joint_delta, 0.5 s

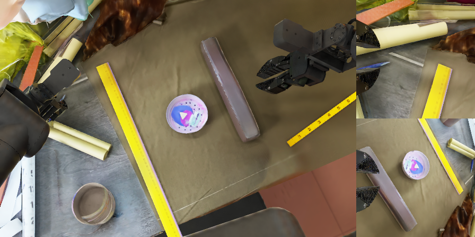R joints -53 -86 74 -121 -56 36 28, 357 -271 177, 18 49 -85, 85 -51 -11, 21. L joints -69 37 -94 -80 36 47 -17, 552 203 54, 33 -12 -94, -89 -38 -26, 34. Camera 154 30 1158, 20 -9 -98, -40 -92 0

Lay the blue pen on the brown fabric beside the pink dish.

R500498500498500499500501 L489501495558516445387498
